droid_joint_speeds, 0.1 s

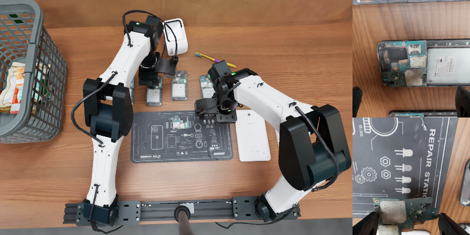R joints 21 109 71 -54 0 -71, 312 -134 50, -1 -1 -100, 100 3 -1, 53. L joints -15 144 129 -75 0 76, 470 113 59, 1 -1 -100, -100 5 -1, 82. Camera 63 32 783, 32 -1 -95, -3 -100 0

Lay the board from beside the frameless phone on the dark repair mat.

[0.01, 0.05, -0.06, 0.11, 0.00, 0.03, 0.55, -0.01, 0.01, -0.13, 0.09, 0.01, 0.00, 0.20]
